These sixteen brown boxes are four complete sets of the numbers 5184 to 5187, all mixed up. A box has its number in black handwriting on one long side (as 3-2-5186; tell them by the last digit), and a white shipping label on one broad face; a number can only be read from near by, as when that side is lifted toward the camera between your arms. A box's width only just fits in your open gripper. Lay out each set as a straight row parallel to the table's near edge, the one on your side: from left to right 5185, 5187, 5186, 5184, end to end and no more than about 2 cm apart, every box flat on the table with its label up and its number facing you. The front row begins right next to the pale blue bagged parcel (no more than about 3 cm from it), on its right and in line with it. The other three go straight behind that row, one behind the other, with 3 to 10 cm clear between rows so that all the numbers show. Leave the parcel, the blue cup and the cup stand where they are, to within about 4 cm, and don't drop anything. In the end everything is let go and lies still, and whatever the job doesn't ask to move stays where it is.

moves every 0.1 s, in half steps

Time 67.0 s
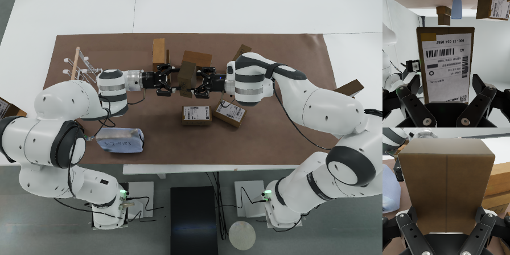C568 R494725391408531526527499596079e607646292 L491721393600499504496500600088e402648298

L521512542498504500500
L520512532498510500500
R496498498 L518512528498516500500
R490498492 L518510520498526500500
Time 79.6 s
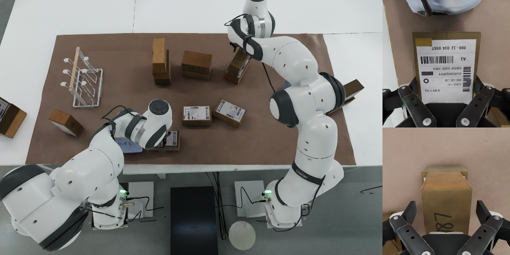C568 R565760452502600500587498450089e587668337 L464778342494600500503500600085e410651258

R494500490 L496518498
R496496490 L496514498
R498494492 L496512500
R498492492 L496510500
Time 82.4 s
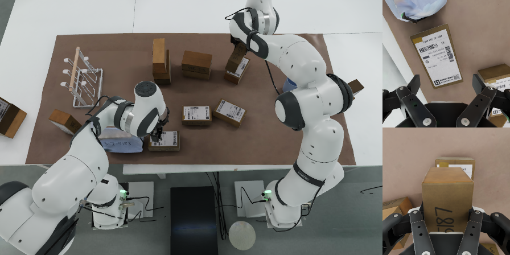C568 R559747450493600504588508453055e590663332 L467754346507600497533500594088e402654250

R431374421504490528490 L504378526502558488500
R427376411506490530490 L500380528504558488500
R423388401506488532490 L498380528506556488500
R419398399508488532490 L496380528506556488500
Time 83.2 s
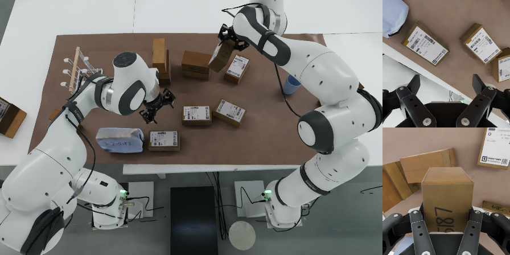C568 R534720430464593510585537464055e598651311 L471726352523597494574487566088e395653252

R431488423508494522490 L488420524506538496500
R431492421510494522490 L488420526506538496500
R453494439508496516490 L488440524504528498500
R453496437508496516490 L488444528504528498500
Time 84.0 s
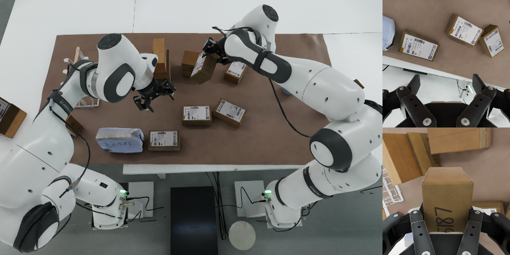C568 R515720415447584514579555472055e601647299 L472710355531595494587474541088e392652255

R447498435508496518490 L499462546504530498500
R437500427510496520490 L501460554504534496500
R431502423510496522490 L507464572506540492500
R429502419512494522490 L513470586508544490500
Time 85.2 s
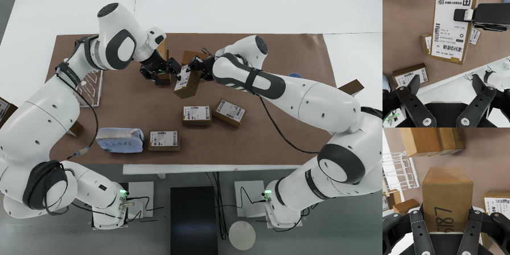C568 R497724400434572519570569480055e602646293 L480705378543589489589455488088e396647278

R498484486 L527508570508522492500
R498486486 L527514556506516496500
R500490488 L527516544504512498500
R502496492 L522514536504510498500
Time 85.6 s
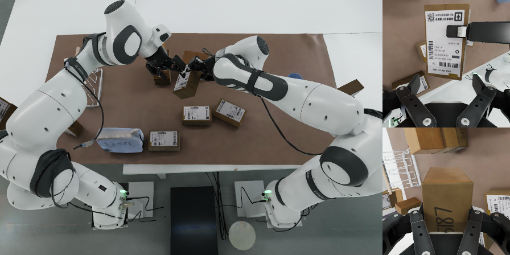C568 R497722398433571519569570481055e603646292 L484708383545588487586453479088e399646284

L520514532504506498500
L516512528
R500502504 L514512526
R498502506 L512514522
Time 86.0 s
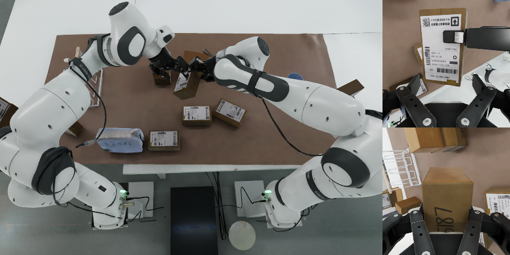C568 R497722397432571518569570481055e604646291 L487709383546588487585452478088e399646286

R498502506 L508512522
R498502506 L508514522
R498502504 L508516520
R496502504 L506516520
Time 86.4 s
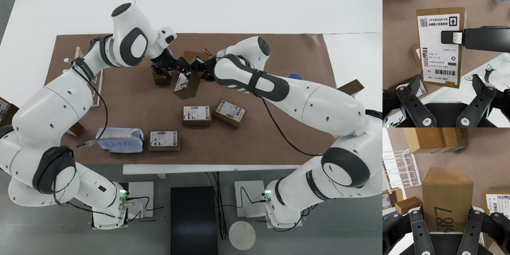C568 R497722397432571519569570481055e604646291 L489710383546588487585452477088e400647286

R496502504 L504514520
R496502504 L500512520
R496502504 L498508520
R498502504 L498506520
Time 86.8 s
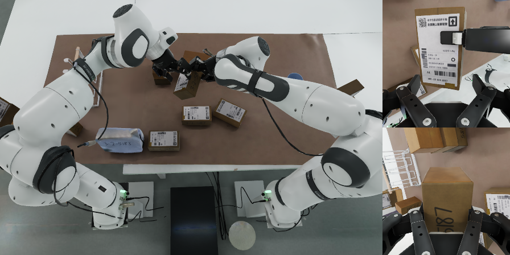C568 R497722397432571518569570481055e604646291 L489711383546588487585452477088e400647287

R498502504 L498506520
R498502504 L498506520
R496502504 L498506518
R496500504 L498504516
R496500504 L498500512
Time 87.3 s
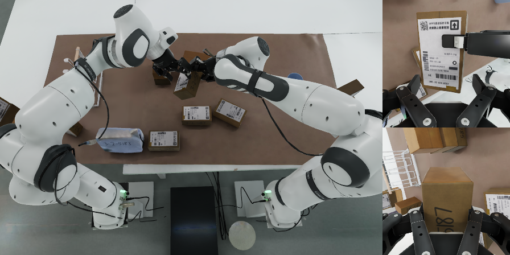C568 R497722397433571518569570481055e604646291 L489712385546588487585452477088e400647287

R496498504 L498498508
R496498502 L498496506
R498496502 L498496502
L496498500
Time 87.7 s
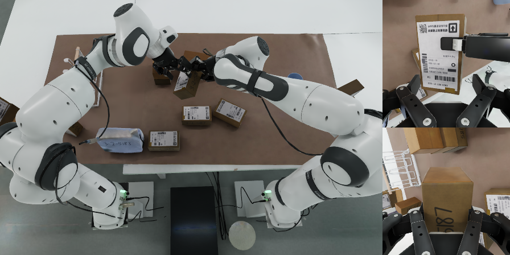C568 R497722398433571519569570481055e604646292 L490712386547588488585452477088e401647288

L496500498
L494502498
L496502498
L496502498
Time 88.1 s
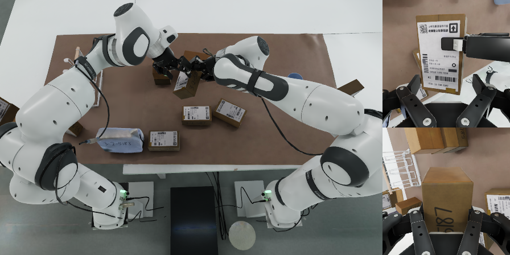C568 R497721398432571519569570481055e604646292 L489712386546588488585453476088e401647288

L498500496
L498500496
hold
hold
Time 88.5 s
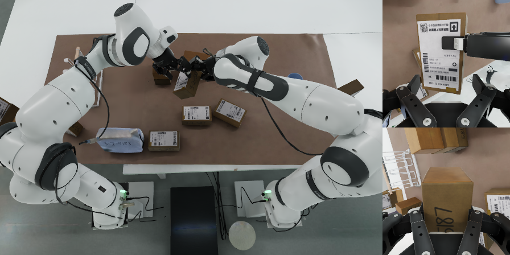C568 R497721398432571519569570481055e604646292 L489712386546588488585453476088e401647288

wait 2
L502496500502500504500
L504492498504502508500
L514502496502502508500
L526514492
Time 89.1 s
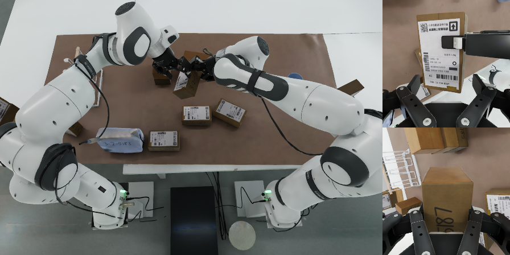C568 R497721398432571519569570481055e604646292 L489711385543590488586456474088e401647288

L532526492
L534534494
L526534500
L518532504
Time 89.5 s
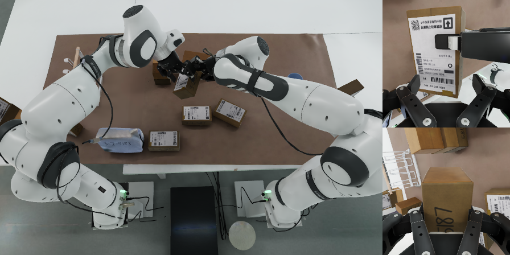C568 R497721398432571519569570481055e604646292 L493715384541590486586456474088e402647290

L502530506
L490532506504494498500
L480534506504496498500
L472534508
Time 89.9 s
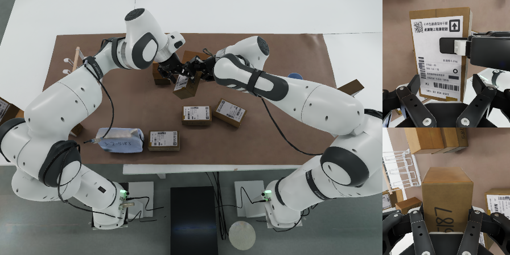C568 R497721398432571519569570481055e604646292 L492719385541590486587457475088e403647291

L470532506
L472528506504498494500
L480524504502498488500
L484522502500498482500
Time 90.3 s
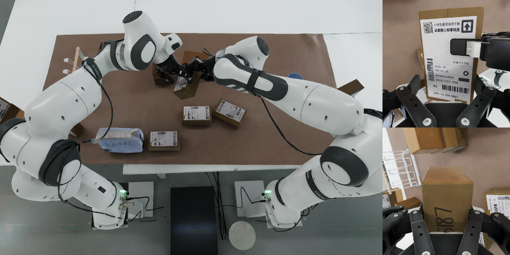C568 R497722398433572518569570481055e603646292 L490722386542590486586456475088e402647291

L490522500498498472500
R500496500 L492522500496496468500
R500494500 L496520498496496466500
R500494500 L498518496496494468500
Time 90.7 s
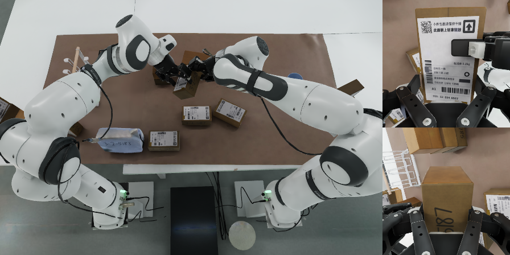C568 R497722398433572518569570481055e603646292 L491723386554582482579443476088e402647292

R500494500 L502514496498494474500
R500494500 L506510496500494480500
R500494500 L510508494500496482500
R500496500 L508506494502496486500
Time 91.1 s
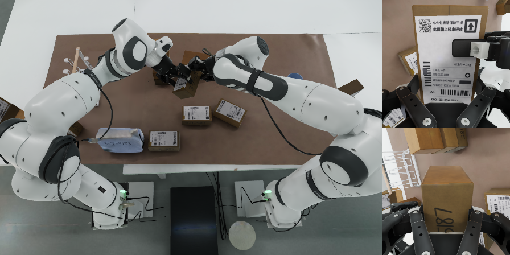C568 R497722398432571518569570481055e603646292 L492724385560577480574436478088e401647292

L512502494502496486500
R502502498 L514496494502496486500
R504502496 L514494494502496488500
R504504496 L510496496502494490500
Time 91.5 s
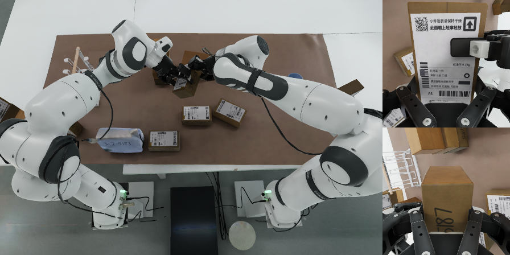C568 R497721398432571519569570481055e603646292 L493723385562576480572435478088e401647292

R502504496 L508498496502494490500
R502504496 L508498496502494492500
R502504496 L508498496502496492500
R502504496 L508498496502496492500
R502502496 L506498494502496492500
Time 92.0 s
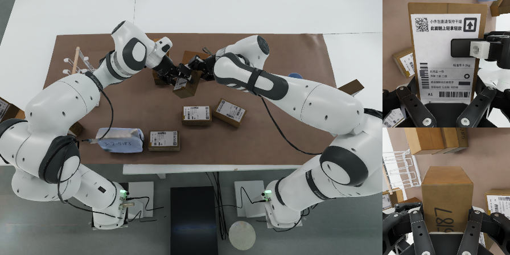C568 R497721398432571519569570481055e603646292 L494724385564574480571433479088e401647292

R500502494 L504496494502498494500
R500502496 L500494492
R500502496 L498492492
L498492494
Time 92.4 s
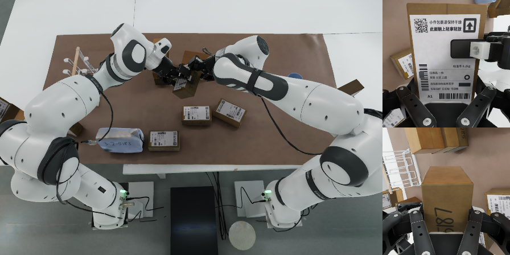C568 R497721398432571518569570481055e603646292 L494724385566573482570432479088e401647291

R502502498 L500494496
R504504500 L502496498
R504506502
R504506502
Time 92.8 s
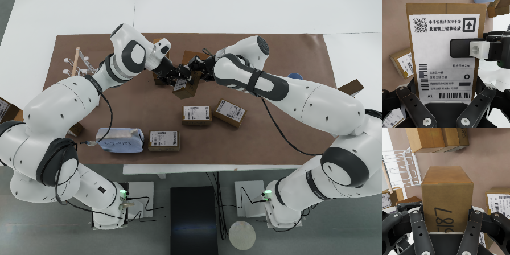C568 R497721397432571518569570481055e604646291 L494723384566573482570432479088e400647290

R504506504
R502506504
R502504504
R502504502
R500502502
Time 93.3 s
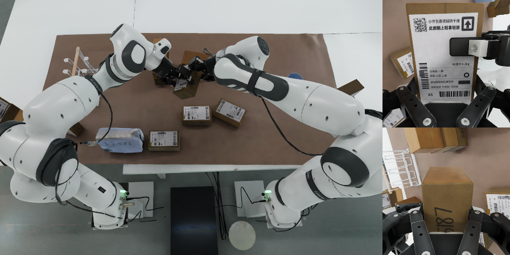C568 R497722397432571518569570481055e604646291 L494723384566573481570432479088e400647290

hold
hold
L500498502500500500460
L500498502500500500460
L500498502500500500460
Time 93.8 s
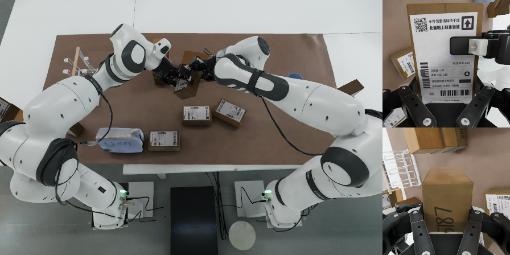C568 R498722398433572518569570481055e604646291 L494723384566573482570432479085e400647290

R496500500 L500498502500500500460
L500498502500500500460
L500498502500500500460
hold
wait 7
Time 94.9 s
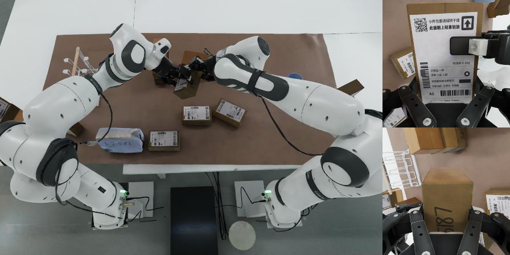C568 R497722398433571519569570481055e604646291 L494723384566573482570432479085e400647290

hold
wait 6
R498500498500500500534
R498500498500500500534
R504496498500500500534
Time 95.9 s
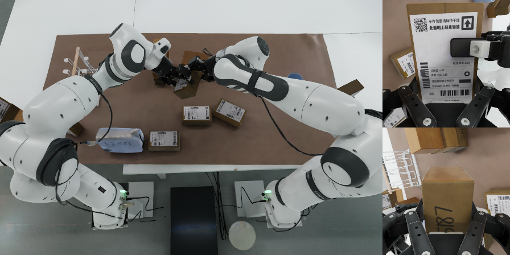C568 R497722397432571518569570481069e604646291 L495723384566573482570431479085e400647290

R510490498500500500526
R526476504500502500514 L492504498
R540466506 L484504498
R550442501 L478502494502502504490
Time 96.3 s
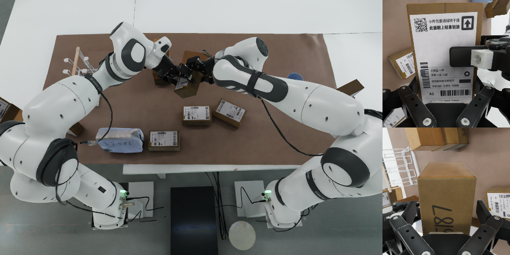C568 R496721396432571518569570482089e604646291 L495721384566573482569431478085e400647290

R558422497 L474502490506506506490
R560400493 L474508478514514510490
R558386493 L472518468522522514490
R548408495 L476518470518518512490
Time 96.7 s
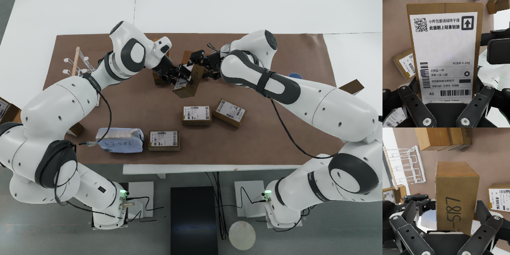C568 R500710395431570518568571482089e608646286 L494721383563575482570434471085e400647289

R542412499 L479536456522522516490
R536418504 L481552446528528518490
R532422508 L485564436534536522490
R530426508 L489568430538538522490
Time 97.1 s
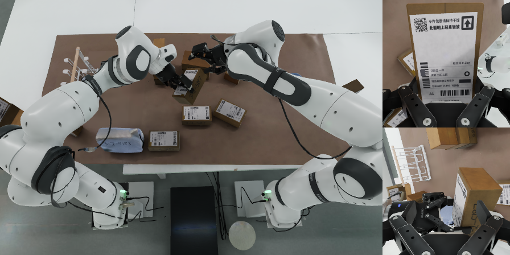C568 R501700395431570518568571482089e610646284 L494726377555581482569443454085e400647286

R530446508 L491566428538540522490
R530464508500504496500 L489562426538542522490
R532476506500504496500 L489556424538544522490
R532482506500504496500 L487552424536544522490
